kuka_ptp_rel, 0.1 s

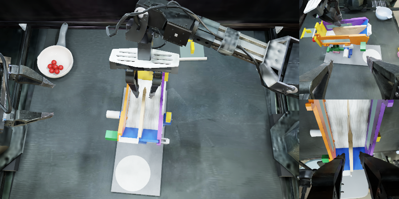R joints -21 29 -36 24 102 79, 76 4 230, -41 2 -91, -9 -100 2, 24. L joints 4 -55 48 3 36 -3, 30 204 304, 8 -87 -49, -100 -9 0, 59. Camera -173 -23 868, 35 2 -94, 2 -100 -1

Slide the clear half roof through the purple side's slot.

R: PTP_REL {A1 -1.70, A2 -1.97, A3 2.35, A4 -0.38, A5 0.53, A6 -0.61}
R: GRIP(24.1)
